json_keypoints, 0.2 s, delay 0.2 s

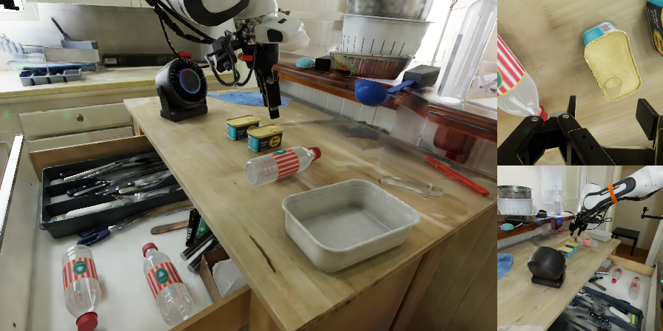R 715 -220 114, 32 -4 -95, 58 80 16, 62. Camera 192 -631 312, 65 59 -47, 69 -72 4
{"arm": {"points": [676.3, -215.0, 227.7, 690.9, -252.3, 107.5, 738.2, -186.9, 120.7]}}

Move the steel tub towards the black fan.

{"arm": {"points": [634.8, -260.3, 240.8, 644.5, -283.1, 119.7, 693.6, -251.6, 132.4]}}
